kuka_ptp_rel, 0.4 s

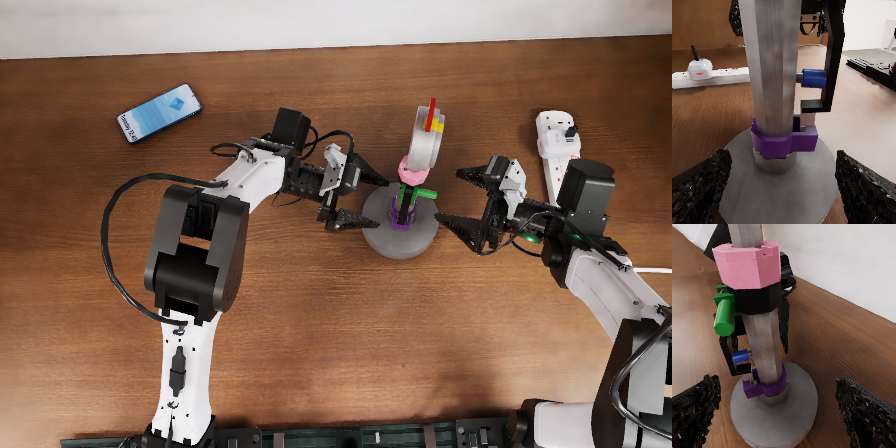R joints -11 89 40 8 -66 -36, 353 -159 159, 48 84 -26, 86 -50 -5, 78. L joints -19 136 92 -33 78 77, 377 -49 89, -27 -94 -20, -96 27 0, 76. Camera 33 24 906, 35 0 -94, -4 -100 -1

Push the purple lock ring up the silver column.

R: PTP_REL {A1 1.32, A2 3.77, A3 3.18, A4 -3.51, A5 -3.52, A6 -5.30}
R: GRIP(78.3)
L: PTP_REL {A1 -0.01, A2 -0.14, A3 -0.34, A4 0.62, A5 0.13, A6 0.08}
L: GRIP(76.5)
